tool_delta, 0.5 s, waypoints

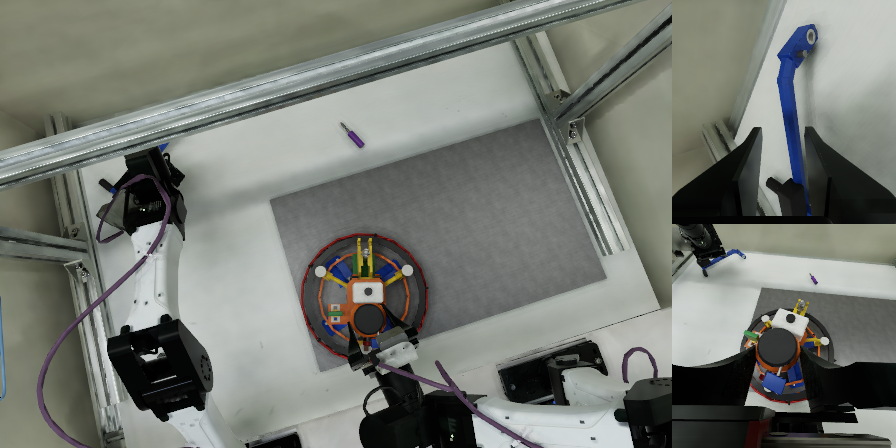R 58 810 -15, -38 26 89, 92 -2 40, 63. L -366 892 304, -53 69 49, 55 72 -43, 37. Camera 956, 0 98 19, 100 0 0

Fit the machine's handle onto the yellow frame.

R500500500500500500459 L501501514500500500499
